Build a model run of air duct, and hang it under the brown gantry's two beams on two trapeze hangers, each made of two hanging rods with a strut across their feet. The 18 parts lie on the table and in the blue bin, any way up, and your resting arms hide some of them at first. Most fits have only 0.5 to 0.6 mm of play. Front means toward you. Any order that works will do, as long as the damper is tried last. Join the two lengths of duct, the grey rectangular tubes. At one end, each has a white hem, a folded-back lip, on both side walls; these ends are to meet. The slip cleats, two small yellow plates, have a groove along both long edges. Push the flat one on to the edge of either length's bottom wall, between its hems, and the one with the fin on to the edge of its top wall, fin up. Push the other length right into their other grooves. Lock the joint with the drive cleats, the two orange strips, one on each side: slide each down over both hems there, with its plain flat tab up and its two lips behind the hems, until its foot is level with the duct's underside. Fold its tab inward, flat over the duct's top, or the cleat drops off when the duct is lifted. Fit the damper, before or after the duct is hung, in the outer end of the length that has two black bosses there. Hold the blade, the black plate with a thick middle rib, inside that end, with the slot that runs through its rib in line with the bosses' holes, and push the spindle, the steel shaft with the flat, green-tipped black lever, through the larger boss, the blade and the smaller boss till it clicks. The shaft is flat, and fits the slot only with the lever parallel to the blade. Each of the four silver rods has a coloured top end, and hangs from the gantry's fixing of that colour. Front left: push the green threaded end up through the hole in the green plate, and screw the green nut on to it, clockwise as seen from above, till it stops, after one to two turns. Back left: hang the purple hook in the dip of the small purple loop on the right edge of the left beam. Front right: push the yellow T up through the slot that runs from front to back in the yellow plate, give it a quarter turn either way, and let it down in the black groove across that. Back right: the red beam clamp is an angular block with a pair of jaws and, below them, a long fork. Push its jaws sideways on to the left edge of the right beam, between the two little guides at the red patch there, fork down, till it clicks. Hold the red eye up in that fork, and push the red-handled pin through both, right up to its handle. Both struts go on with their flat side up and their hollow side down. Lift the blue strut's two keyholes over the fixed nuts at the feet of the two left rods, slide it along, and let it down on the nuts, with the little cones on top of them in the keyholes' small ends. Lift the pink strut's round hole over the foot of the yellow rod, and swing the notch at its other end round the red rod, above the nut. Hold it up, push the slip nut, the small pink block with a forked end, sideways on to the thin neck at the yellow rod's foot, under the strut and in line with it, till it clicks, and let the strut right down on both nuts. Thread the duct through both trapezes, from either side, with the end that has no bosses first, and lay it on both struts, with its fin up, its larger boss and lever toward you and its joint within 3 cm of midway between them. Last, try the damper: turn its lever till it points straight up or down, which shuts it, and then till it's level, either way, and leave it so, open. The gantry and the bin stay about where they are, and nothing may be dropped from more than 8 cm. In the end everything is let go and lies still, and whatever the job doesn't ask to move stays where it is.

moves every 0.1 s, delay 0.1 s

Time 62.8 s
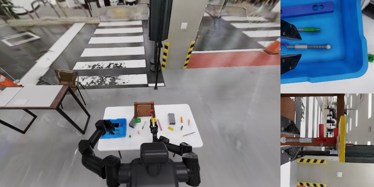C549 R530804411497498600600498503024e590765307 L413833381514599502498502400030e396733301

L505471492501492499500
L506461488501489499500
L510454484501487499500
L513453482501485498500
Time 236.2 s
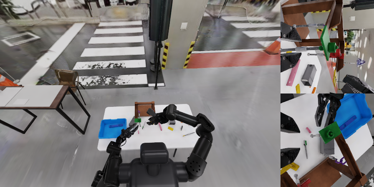C549 R518772383456585529549496587032e614707333 L485796387568514572573500431023e424770259

R533509486499496496500 L498497495
R533509487499495496500 L500497498
R534510487499495496500 L501497499
R534510487499496495500 L500498499
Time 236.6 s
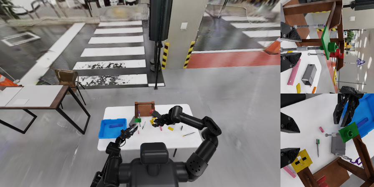C549 R530774379459588526544494590032e621707327 L484796386568514572572500431023e423769257

R534510487499496495500 L500498499
R533510487499495496500 L500498499
R533511487498495495500
R533511488498495495500
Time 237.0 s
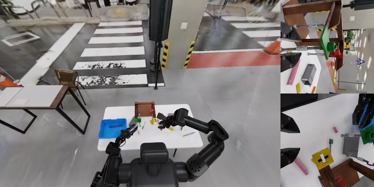C549 R545779374464591521537493593032e629706318 L484796386568513572572500431023e423769257

R533511489499495495500
R533512489499496496500
R532513488498495496500
R533513488498495495500
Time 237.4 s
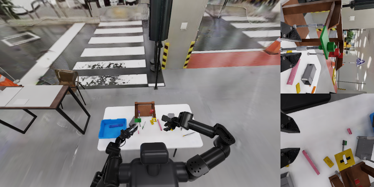C549 R557782371468593519531492595032e634704311 L484796386569513572572500431023e423769257

R532513489498495495500
R532514490499495495500
R533515490499495495500
R532516490498495495500
